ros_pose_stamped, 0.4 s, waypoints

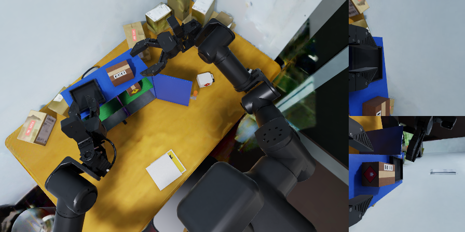R 569 -188 304, 33 91 -26, 94 -34 0, 88. L 581 47 333, 88 -28 -38, -31 -95 0, 38. Camera 163 26 1028, 21 -22 -95, -73 -69 0
right_pose: {position: {x: 0.5695, y: -0.1876, z: 0.3044}, orientation: {x: -0.649, y: -0.458, z: -0.497, w: 0.350}}
right_gripper: {position: 0.0879}
left_pose: {position: {x: 0.5812, y: 0.0468, z: 0.3335}, orientation: {x: 0.821, y: -0.130, z: 0.549, w: 0.086}}
left_gripper: {position: 0.0383}

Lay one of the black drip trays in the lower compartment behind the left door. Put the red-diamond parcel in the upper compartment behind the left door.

right_pose: {position: {x: 0.5758, y: -0.1826, z: 0.3055}, orientation: {x: -0.647, y: -0.459, z: -0.497, w: 0.352}}
right_gripper: {position: 0.0883}
left_pose: {position: {x: 0.6091, y: 0.0732, z: 0.3278}, orientation: {x: 0.835, y: -0.118, z: 0.532, w: 0.074}}
left_gripper: {position: 0.0240}
